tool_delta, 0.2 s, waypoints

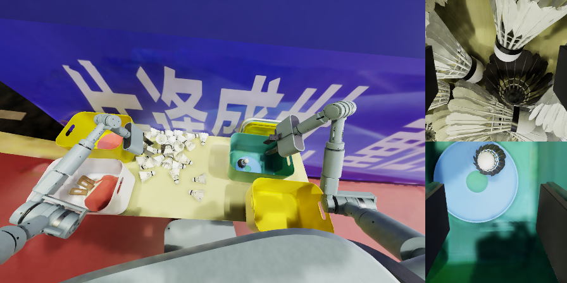R 303 592 346, -26 96 12, 11 -10 99, 51. L -318 768 418, 35 93 10, -25 -1 97, 68. Base. Head -11 58. Camera 850, 5 85 53, 100 -6 0

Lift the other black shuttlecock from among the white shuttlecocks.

R500500500500500500499 L498502501499499499501 B500500500 E500500
